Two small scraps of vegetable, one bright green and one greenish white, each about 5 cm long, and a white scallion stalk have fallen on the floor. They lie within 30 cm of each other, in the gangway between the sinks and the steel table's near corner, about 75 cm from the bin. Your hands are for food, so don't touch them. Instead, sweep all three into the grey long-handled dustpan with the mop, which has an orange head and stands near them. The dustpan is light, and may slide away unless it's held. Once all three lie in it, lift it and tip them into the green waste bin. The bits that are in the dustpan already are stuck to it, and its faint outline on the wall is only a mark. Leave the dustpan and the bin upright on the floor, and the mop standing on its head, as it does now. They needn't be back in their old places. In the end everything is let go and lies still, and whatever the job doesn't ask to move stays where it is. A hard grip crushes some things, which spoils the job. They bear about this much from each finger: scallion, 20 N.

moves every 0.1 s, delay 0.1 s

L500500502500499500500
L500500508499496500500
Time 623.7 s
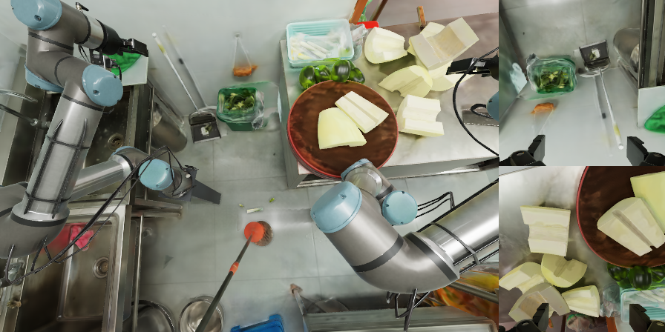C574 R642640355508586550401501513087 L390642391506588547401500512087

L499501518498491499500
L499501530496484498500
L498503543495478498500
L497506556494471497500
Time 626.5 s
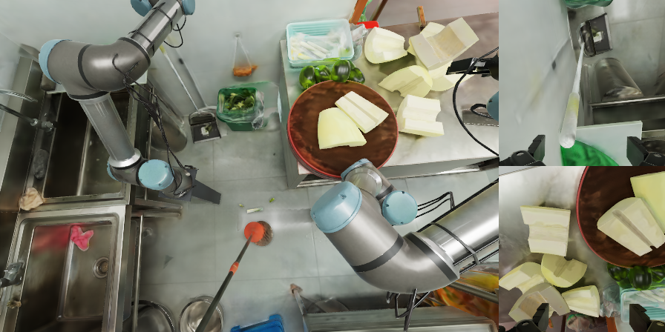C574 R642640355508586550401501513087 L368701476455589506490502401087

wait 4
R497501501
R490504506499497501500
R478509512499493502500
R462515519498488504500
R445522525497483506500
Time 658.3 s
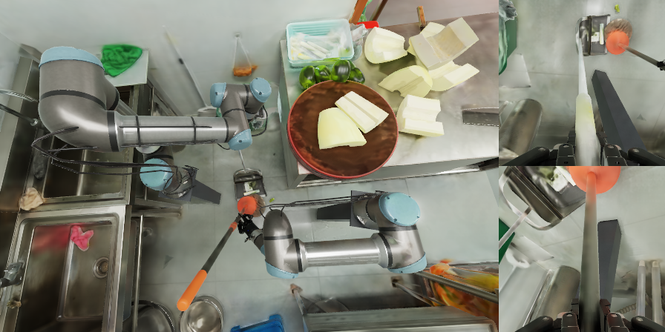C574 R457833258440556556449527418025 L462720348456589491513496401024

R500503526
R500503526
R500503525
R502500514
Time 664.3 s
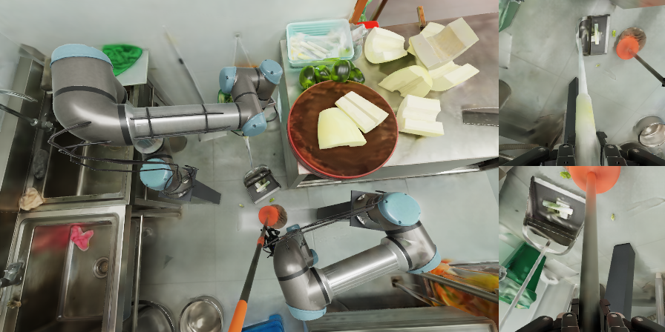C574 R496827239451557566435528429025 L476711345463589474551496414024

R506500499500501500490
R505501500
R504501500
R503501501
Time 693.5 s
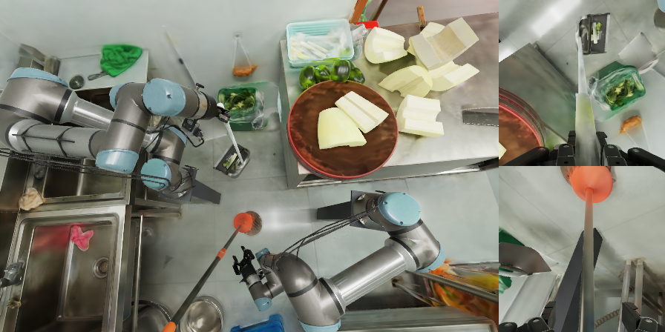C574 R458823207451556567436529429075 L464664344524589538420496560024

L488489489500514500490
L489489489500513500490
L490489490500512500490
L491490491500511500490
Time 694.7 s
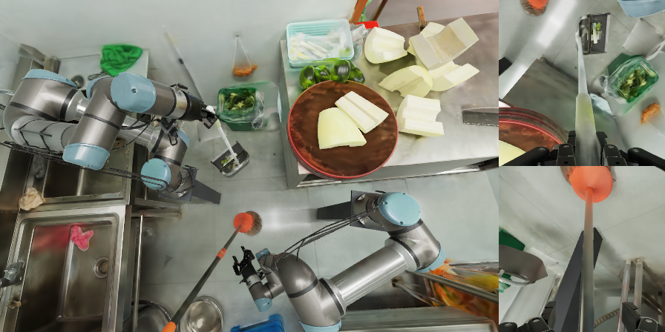C574 R458823207450555567436529429075 L457658339533589531438496578024

L496495497500504500490
L496496497500504500490
L497496498500504499490
L497496498500503499490
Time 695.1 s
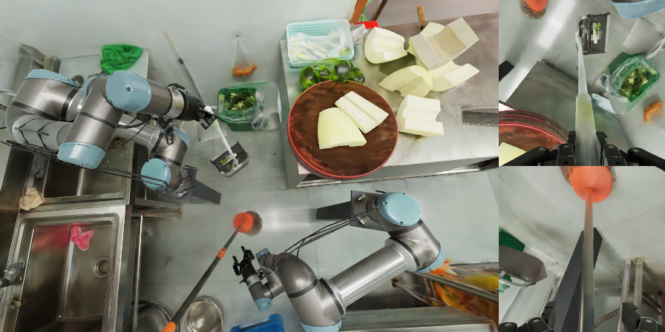C574 R458823207450555567436529429075 L456657338534589530441496580024

L497496498500503499490
L497497498500503500490
L497497498500503500490
L497497498500503500490
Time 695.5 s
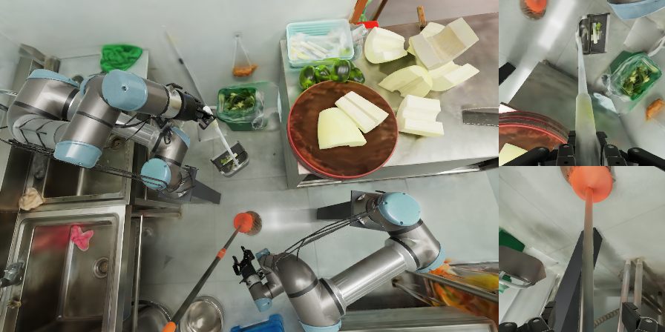C574 R458823207450555567436529429075 L455657337535589529443496582024

L497497498500503500490
L497496498500503500490
L497496498500503500490
L497496498
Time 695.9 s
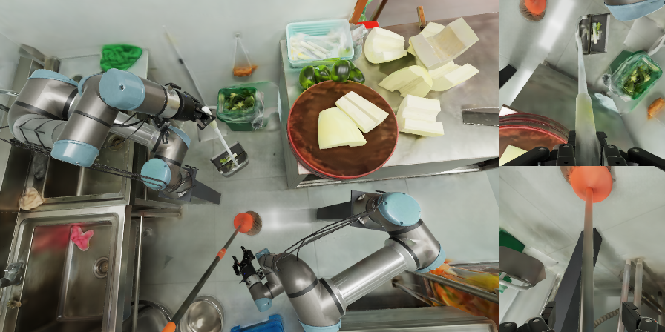C574 R458823207450555567436529429075 L455656337535589528445496583024

L498497499
L499498499
hold
hold
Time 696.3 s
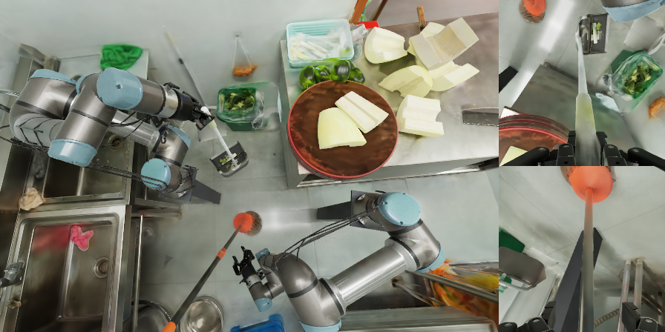C574 R458823207450555567436529429075 L454656336536589527446496584024

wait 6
L501497501
L503488502
L508474504499499500490
L515459506498498501490
L523443510498497501490
L533429516497496502490
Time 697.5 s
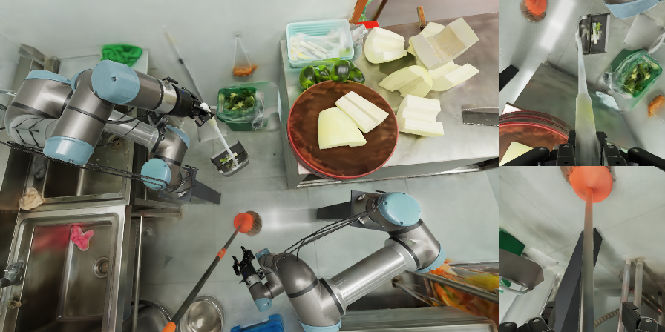C574 R458823207450555567436529429075 L456650337536589527446496584024

L544419525497495502490
L555414535497494502490
L565412549496493501490
L574415565496493500490
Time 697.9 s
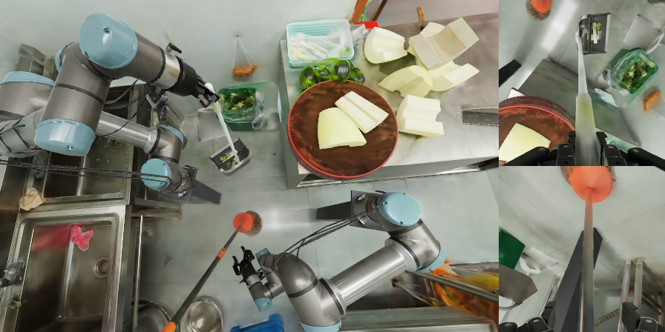C574 R458823207450555567436529429075 L465631342533591526442497582024

L559437555497495500490
L562442570498495499490
L562449586498495498490
L563453606498494498490
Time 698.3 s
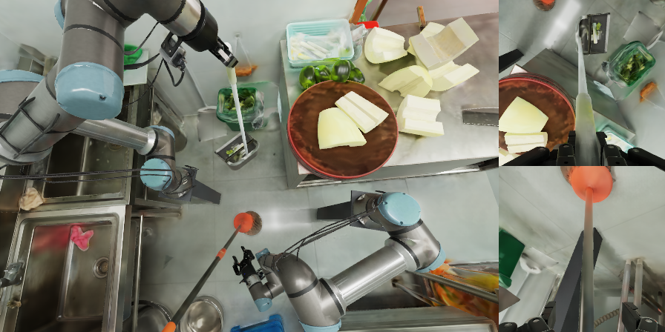C574 R458823207450555567436529429075 L480613356532591526438499579024

L550465590499495498490
L545472603499495498490
L538480614500495497490
L532486628500495497490
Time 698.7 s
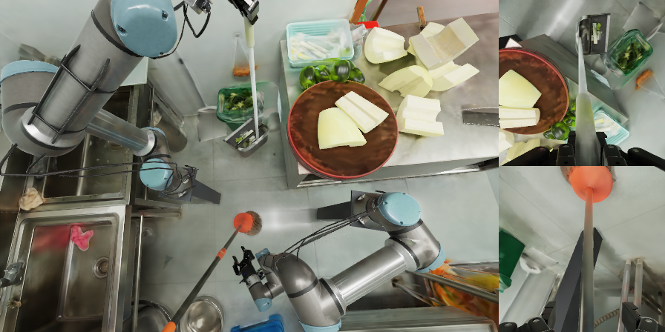C574 R458823207450555567436529429075 L493603380532591526435501576024

L522491604501496497490
L514497606501496497490
L507502603501497497490
L501505600501497497490
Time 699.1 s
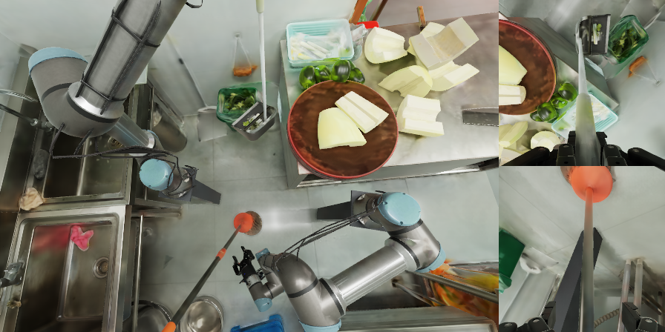C574 R458823207450555567436529429075 L499600406533590528432502573024

L497506590501497498490
L496506570
L496505547
L498504527
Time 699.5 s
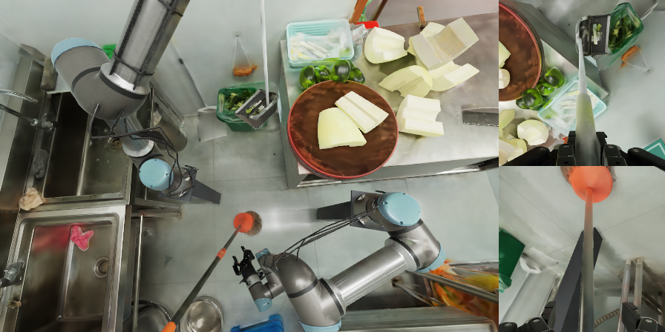C574 R458823207450555567436529429075 L499601428534589530430503572024

L499503514
L500502507
L500502503
L500502502
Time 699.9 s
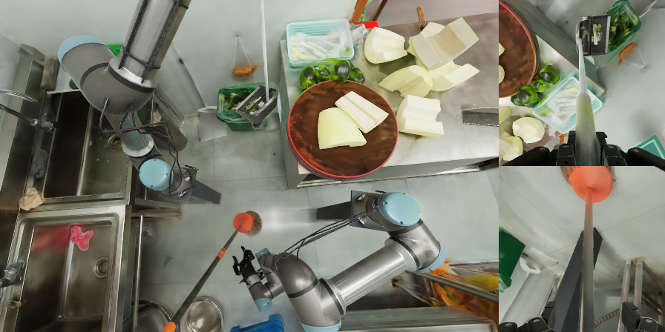C574 R458823207450555567436529429075 L498602433534589530430503571024

hold
hold
hold
hold
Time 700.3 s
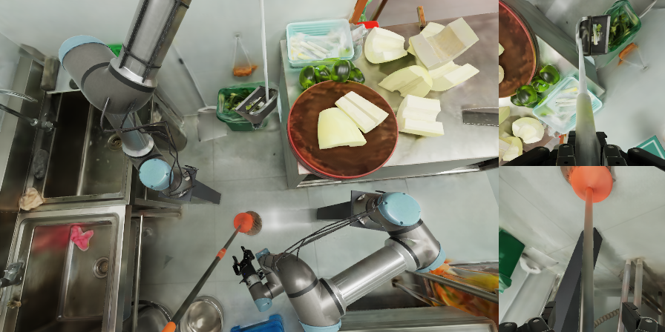C574 R458823207450555567436529429075 L498602433534589530430503571024

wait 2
L494501507499498499490
L476503527497493496490
L449505554493486491490
L416508582489478486490
L425505572491480488490
L401506585489476485490
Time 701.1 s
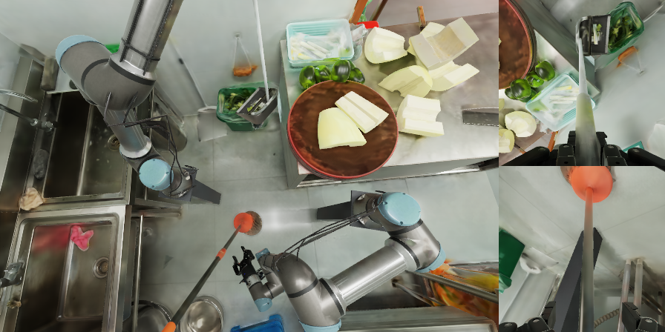C574 R458823207450555567436529429075 L488604444537588529424511564024

L381506590489473482490
L401504572491478485490
L388504572492477484490
L391502563493478485490
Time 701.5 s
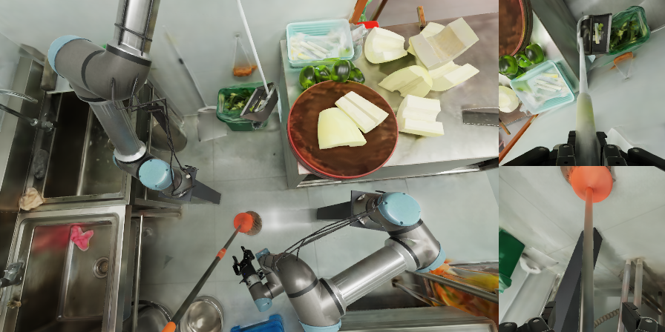C574 R458823207450555567436529429075 L463605464542586529415526546024

L404502551494482487490
L430501535496487490490
L456500520498492493490
L476499510499496496490
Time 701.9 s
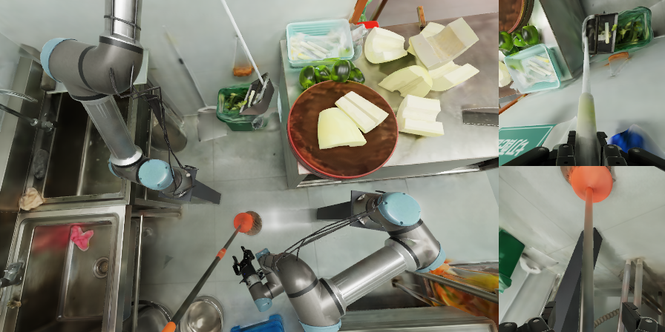C574 R458823207450555567436529429075 L440606476547583532413537531025

L489499505
L495500502
hold
hold
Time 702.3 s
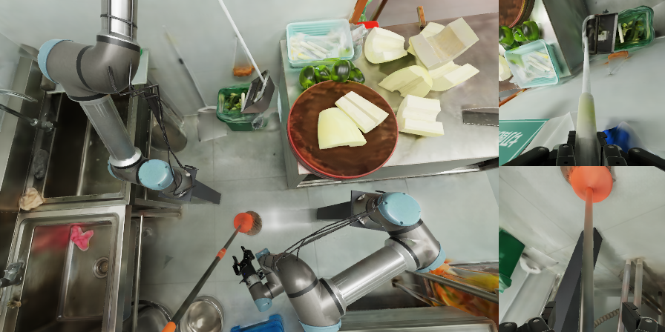C574 R458823207450555567436529429075 L436606478548582533413540529025

hold
hold
hold
hold
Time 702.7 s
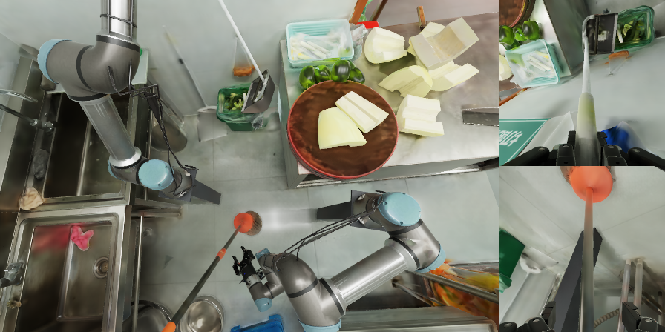C574 R458823207450555567436529429075 L436606478548581533413540529025

hold
hold
hold
hold
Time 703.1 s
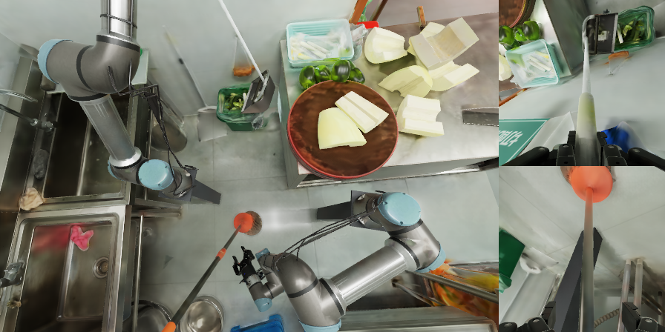C574 R458823207450555567436529429075 L436606478548581532413540529025

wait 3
L504497494500501501490
L516490475500504502490
L532481445501509503490
L546471409502514504490
L555467373503519505490
L544474391503516505490
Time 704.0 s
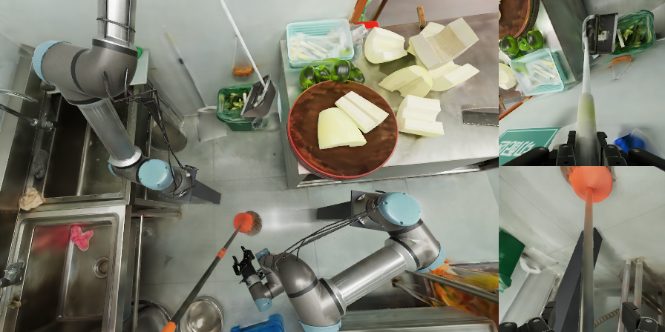C574 R458823207450555567436529429075 L443602467548582530414538534025

L541478370504520505490
L527486403503515504490
L523490380504519505490
L516497361505522505490
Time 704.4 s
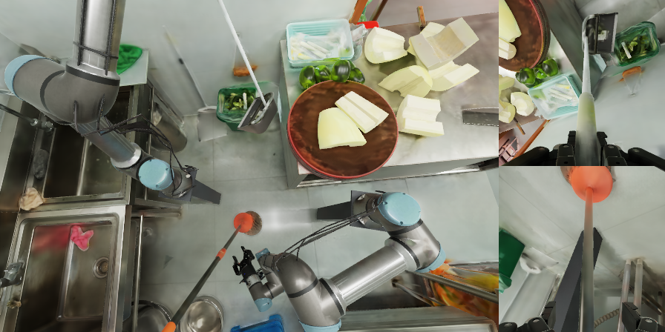C574 R458823207450555567436529429075 L454597439549584525419533548025

L510500384504518505490
L501508372504520505490
L491517373505521505490
L490516401504516504490
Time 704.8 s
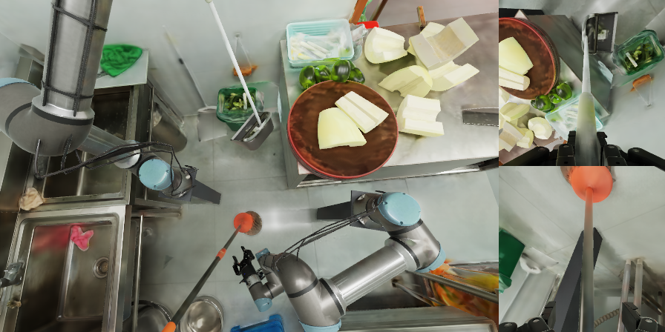C574 R458823207450555567436529429075 L458596409549585520426528562024

L485522404504517504490
L483524418503515503490
L484522434503512503490
L487517454502509502490
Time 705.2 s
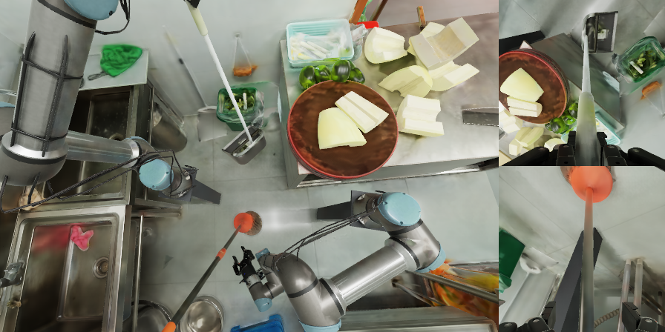C574 R458823207450555567436529429075 L455601385548586515435524572024

L491511472501505501490
L495506485
L497503493
L499501497
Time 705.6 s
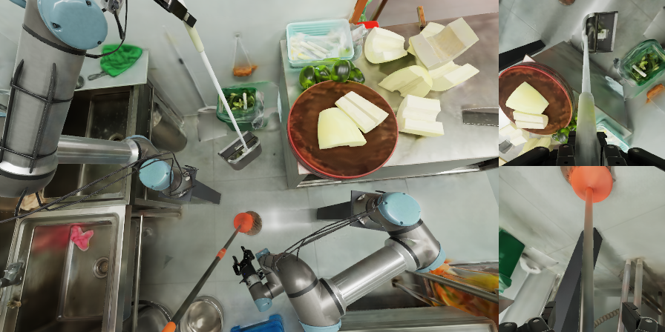C574 R458823207450555567436529429075 L453604376548587514439522576024

hold
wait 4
L502503500
L509513500501501501490
L520529500501503502490
